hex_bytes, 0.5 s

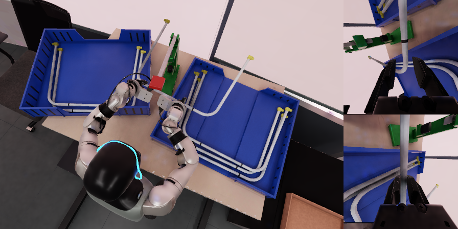R 72 815 420, 18 69 70, 34 -71 62, 13. L -92 792 491, 44 70 55, -40 71 -58, 33. Camera 964, 4 92 40, 100 -4 0

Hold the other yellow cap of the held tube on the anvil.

800800800800800800FFF92A815A327FE7FD7C197B
